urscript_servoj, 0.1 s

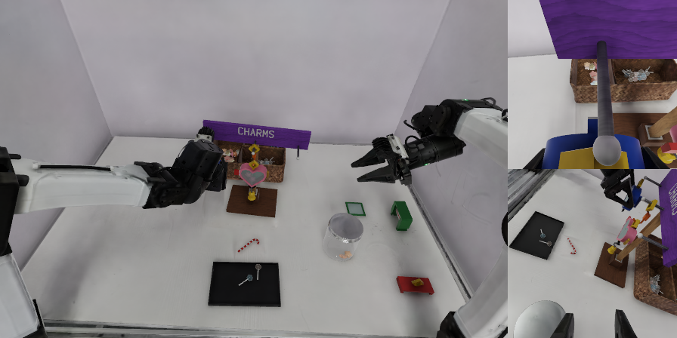R joints 0 99 90 -78 -60 -111, 320 -254 257, 2 87 -50, 92 18 35, 30. L joints -49 102 70 -4 -38 -23, 399 106 190, 88 -7 -46, -9 -99 -3, 68. Camera -163 -11 691, 75 0 -67, 2 -100 2
servoj([0.0013, 1.7270, 1.5717, -1.3691, -1.0454, -1.9323]) # right
rq_move(173) # right
servoj([-0.8484, 1.7849, 1.2297, -0.0777, -0.6651, -0.3955]) # left
rq_move(69) # left

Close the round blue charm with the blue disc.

rq_move(174) # right
servoj([-0.8417, 1.7788, 1.2655, -0.0798, -0.6463, -0.3756]) # left
rq_move(104) # left
